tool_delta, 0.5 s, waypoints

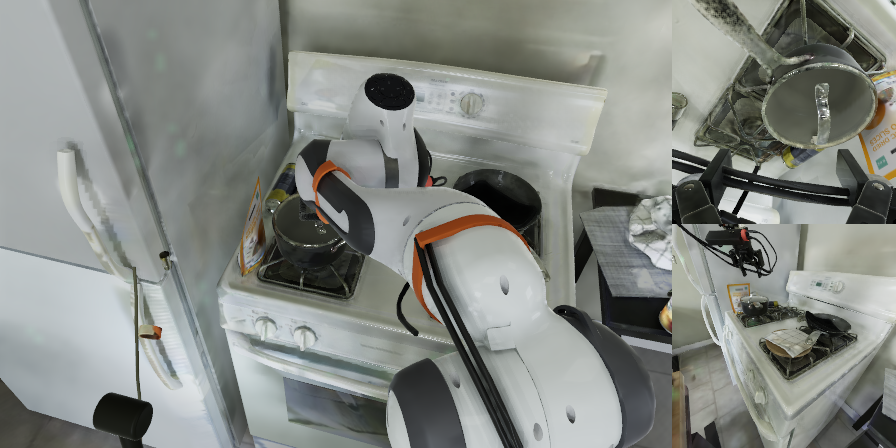R 23 720 770, -15 91 40, -94 0 -35, 80. Camera 970, 0 73 69, 100 0 0

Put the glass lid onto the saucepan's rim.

R528478471498501497508
